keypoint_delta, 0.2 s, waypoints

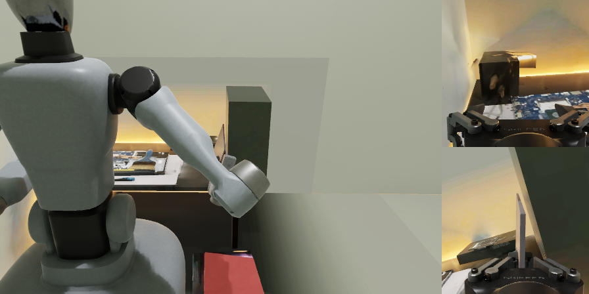R -8 551 1208, -7 7 100, 95 31 4, 5. L -631 556 1306, 10 30 95, 99 3 -11, 102. Camera 643, 0 38 92, 100 0 0

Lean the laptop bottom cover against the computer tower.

R504500502504503499495500499
